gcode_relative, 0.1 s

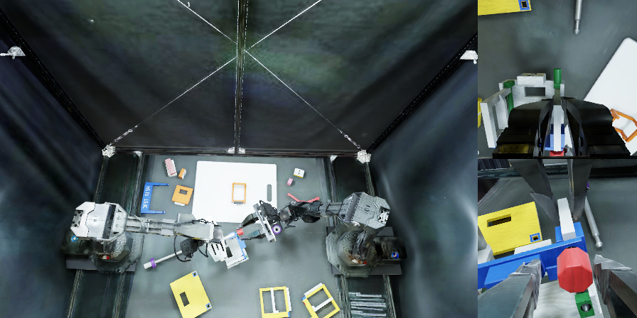R 36 -22 144, -39 91 -13, 91 36 -21, 32. L 7 57 134, 4 -8 -100, 92 40 0, 9. Camera -177 10 1254, 42 -2 -91, 2 -100 3

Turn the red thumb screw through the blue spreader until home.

T1 G91 G1 X0.8 Y0.4 Z0.5 A4.1 B-9.9 C1.2 S32.1
T2 G91 G1 X0.0 Y0.0 Z0.0 A0.0 B0.0 C0.0 S0.0
